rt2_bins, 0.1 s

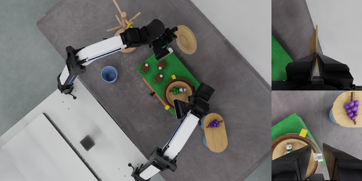R 424 -214 202, 21 -14 -97, -54 -84 0, 25. L 535 84 281, 72 -36 -59, 53 -27 81, 4. Camera 176 -70 1286, 7 9 -99, 75 -66 0

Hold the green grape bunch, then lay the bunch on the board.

0 127 130 128 128 128 128 179 128 128 128 128 128 128 255
